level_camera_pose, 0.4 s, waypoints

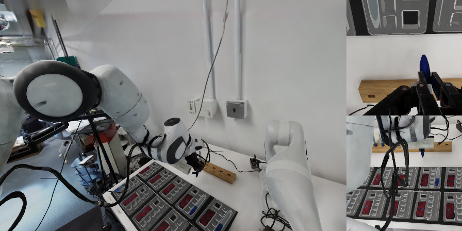R 39 538 604, 23 94 24, -70 0 71, 14. Camera 644, -5 34 94, 99 16 0
R510635401523594524430500571014

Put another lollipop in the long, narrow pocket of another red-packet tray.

R492635374490599493431498572000
